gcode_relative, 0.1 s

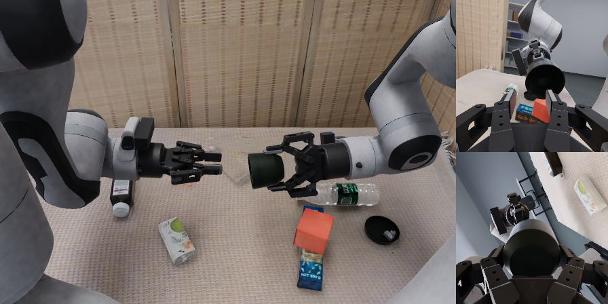R 350 -68 233, -5 99 -9, -44 -10 -89, 67. L 376 53 232, -1 -100 -9, -99 -1 16, 40. Camera -156 42 725, 75 -3 -66, -4 -100 0

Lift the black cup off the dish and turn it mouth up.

T1 G91 G1 X0.3 Y3.3 Z0.6 A0.8 B0.0 C-0.1 S27.4
T2 G91 G1 X-0.2 Y-2.3 Z-0.2 A-0.9 B0.0 C0.0 S40.0
